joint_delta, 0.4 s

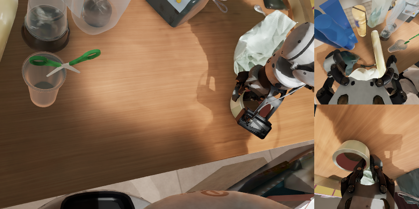R joints -117 63 106 -115 -76 -42 -17, 356 -247 30, 0 1 -100, 53 85 0, 11. L joints 112 -30 -161 -118 -8 -17 -80, 355 438 274, 75 -32 -59, -39 -92 0, 120. Camera 128 212 690, 27 -33 -90, -8 -94 32

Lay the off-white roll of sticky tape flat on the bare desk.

R519510509502507485482489
